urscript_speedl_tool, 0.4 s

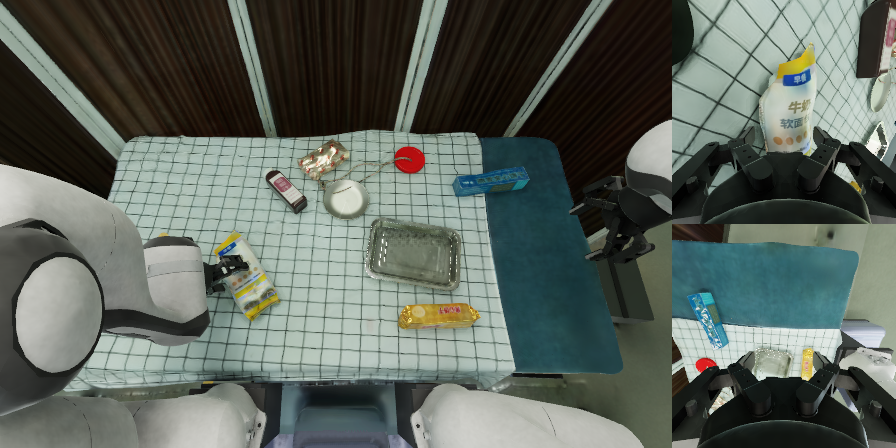R 466 590 250, -17 99 -1, 2 -1 -100, 85. L -264 826 233, 40 88 25, 74 -48 48, 85. Camera 865, -1 91 42, 100 1 0

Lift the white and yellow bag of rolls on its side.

speedl(in_tool([0.000, 0.000, 0.000, 0.00, 0.00, 0.00]), a=5) # right
rq_move(1) # right
speedl(in_tool([0.006, 0.002, 0.000, 0.00, 0.00, 0.00]), a=5) # left
rq_move(1) # left
